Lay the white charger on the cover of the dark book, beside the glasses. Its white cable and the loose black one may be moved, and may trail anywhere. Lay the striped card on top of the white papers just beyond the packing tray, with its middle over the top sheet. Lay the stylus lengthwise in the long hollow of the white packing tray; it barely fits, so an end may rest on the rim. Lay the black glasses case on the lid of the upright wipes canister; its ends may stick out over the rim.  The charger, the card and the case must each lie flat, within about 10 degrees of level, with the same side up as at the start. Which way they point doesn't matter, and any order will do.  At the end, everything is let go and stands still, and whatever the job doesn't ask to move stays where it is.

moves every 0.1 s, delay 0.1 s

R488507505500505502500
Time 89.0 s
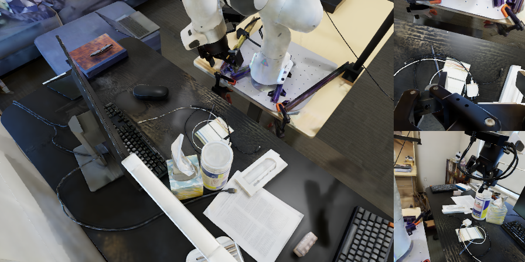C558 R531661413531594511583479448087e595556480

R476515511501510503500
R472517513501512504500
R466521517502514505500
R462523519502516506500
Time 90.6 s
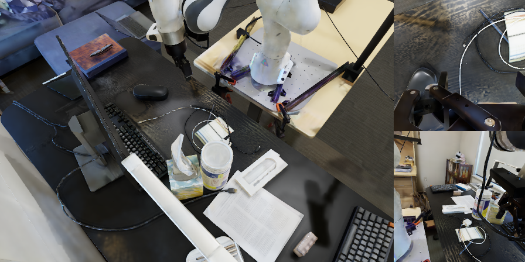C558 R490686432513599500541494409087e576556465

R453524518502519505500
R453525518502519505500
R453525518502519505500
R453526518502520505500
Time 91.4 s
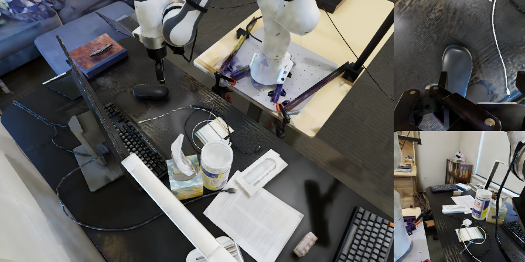C558 R467700441502600499507498400087e557561455

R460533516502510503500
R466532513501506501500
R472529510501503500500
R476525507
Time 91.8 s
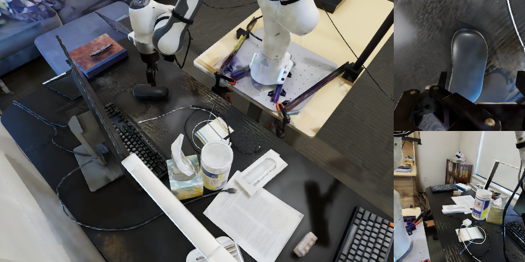C558 R459709446500600500498500400087e548567450

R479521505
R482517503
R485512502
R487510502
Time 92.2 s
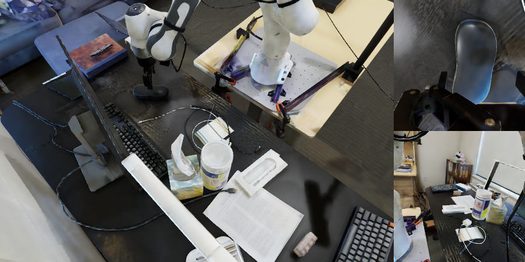C558 R456714447501600501497501400087e543570447

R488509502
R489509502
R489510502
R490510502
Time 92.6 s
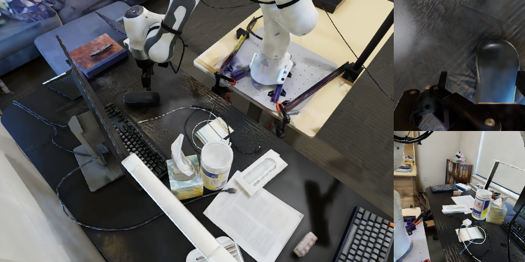C558 R454716447501600501497501400087e540572447

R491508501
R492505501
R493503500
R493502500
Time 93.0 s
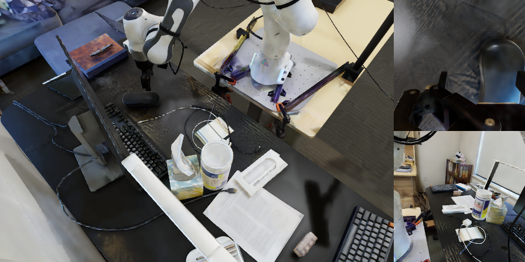C558 R453718448501600501497501400087e539573446

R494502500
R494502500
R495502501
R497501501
